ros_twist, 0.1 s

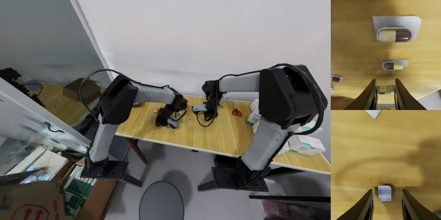R 320 -227 22, 0 0 -100, 100 1 0, 38. L 265 76 21, 8 43 -90, -99 13 -2, 25. Camera -83 -11 553, 65 7 -76, 7 -100 -4

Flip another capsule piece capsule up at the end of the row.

right_twist: {linear: {x: 0.002, y: -0.003, z: 0.001}, angular: {x: 0.00, y: 0.00, z: 0.00}}
right_gripper: {position: 0.038}
left_twist: {linear: {x: 0.001, y: 0.000, z: 0.007}, angular: {x: 0.00, y: -0.03, z: 0.00}}
left_gripper: {position: 0.020}
